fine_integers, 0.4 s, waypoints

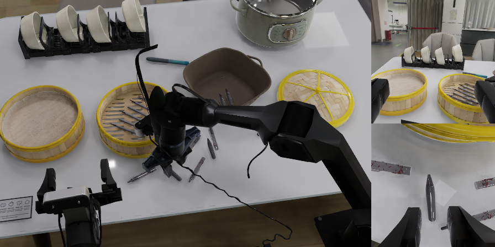R 255 85 41, 0 1 -100, 53 -85 -1, 24. L 182 290 202, 100 0 2, 0 -100 1, 90. Camera -298 165 966, 59 -12 -80, -18 -98 1
25506,8458,4110,-30060,-8692,-13,2410,18152,29012,20205,21918,176,22414,8980

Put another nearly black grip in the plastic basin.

25395,8623,3254,-30132,-8965,153,2446,18155,29011,20206,21909,192,22406,8980
